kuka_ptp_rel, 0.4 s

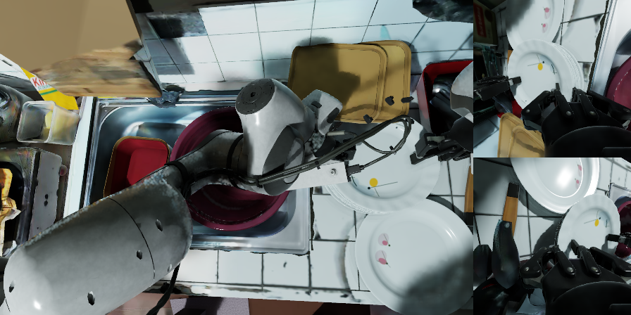R joints -7 30 -14 -109 26 118 -38, 534 -437 161, -18 35 -92, 3 94 35, 39. L joints -31 47 -13 -87 -29 143 -19, 529 -250 161, -11 -48 -87, -5 88 -48, 31. Camera 358 -130 916, 24 15 -96, 2 -99 -14

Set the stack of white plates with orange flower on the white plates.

R: PTP_REL {A1 -0.03, A2 -1.58, A3 -0.04, A4 0.06, A5 -0.75, A6 -1.42, A7 0.81}
R: GRIP(0.0)
L: PTP_REL {A1 -0.04, A2 -1.59, A3 0.21, A4 -0.37, A5 0.17, A6 -1.10, A7 -0.71}
L: GRIP(0.0)
